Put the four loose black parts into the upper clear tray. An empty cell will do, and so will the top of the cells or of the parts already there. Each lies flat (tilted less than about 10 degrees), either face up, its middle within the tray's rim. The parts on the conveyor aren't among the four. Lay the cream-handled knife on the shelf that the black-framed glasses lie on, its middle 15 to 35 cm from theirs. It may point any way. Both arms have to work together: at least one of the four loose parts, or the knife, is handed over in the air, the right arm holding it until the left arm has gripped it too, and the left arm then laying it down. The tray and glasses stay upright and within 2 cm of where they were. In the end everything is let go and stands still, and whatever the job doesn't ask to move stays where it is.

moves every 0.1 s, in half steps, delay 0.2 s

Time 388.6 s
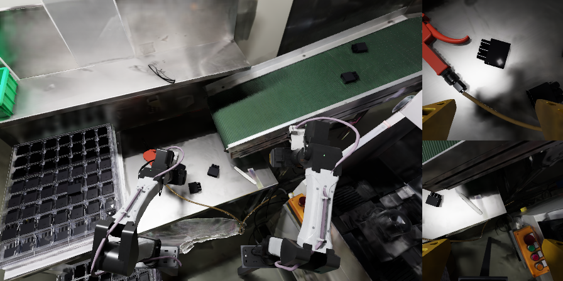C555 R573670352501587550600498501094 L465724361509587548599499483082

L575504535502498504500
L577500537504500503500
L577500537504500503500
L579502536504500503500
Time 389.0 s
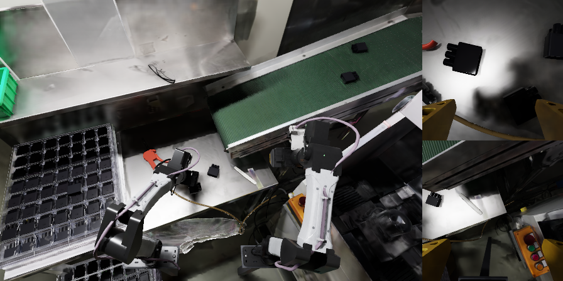C555 R573670352501587550600498501094 L478728362511588546597499478082

L581504536504500503500
L579504534504500503500
L554500529504498503500
L548500528506496503500
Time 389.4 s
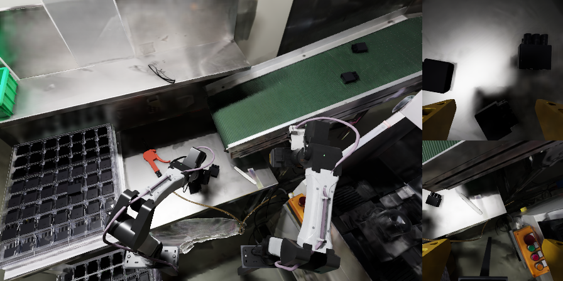C555 R573670352501587550600498501094 L491730365513588545596500472082

L546500528506496503500
L550500528504498503500
L541500525
L535500524504498503500
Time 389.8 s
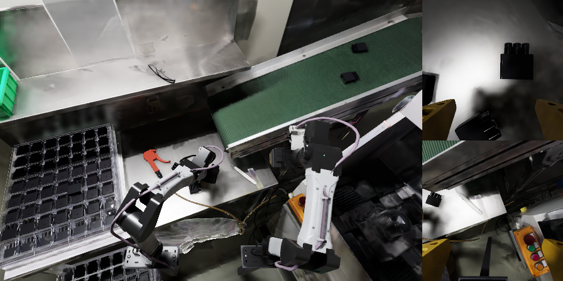C555 R573670352501587550600498501094 L498731367514588545595500470082

L529500519504498503500
L526502517504498503500
L527500519504496503500
L527500521504496503500
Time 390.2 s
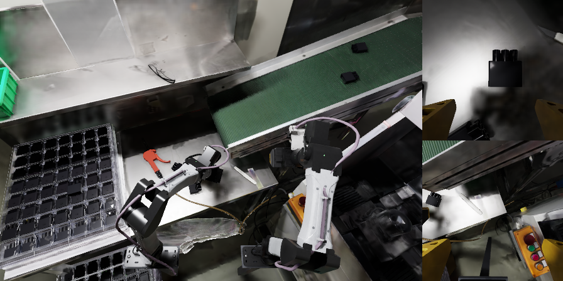C555 R573670352501587550600498501094 L502731368515588545595500469082

L527500521504496503500
L522500517504496503500
L518498516504496503500
L512498517504496503500
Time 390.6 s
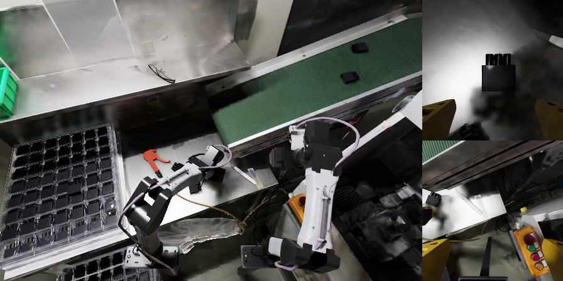C555 R573670352501587550600498501094 L505731369516588545595500468082

L510498517504496503500
L510500515504494503500
L510500515504496503500
L507500511502496504500
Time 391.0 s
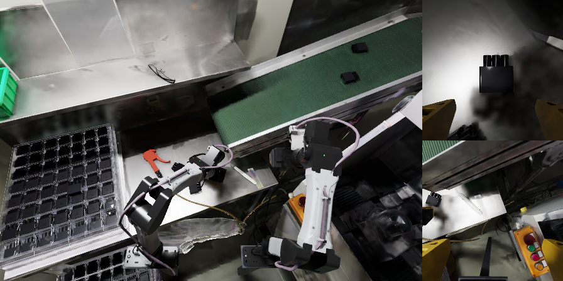C555 R573670352501587550600498501094 L506731370515588545595500468082

L503498508
L501498504
hold
hold
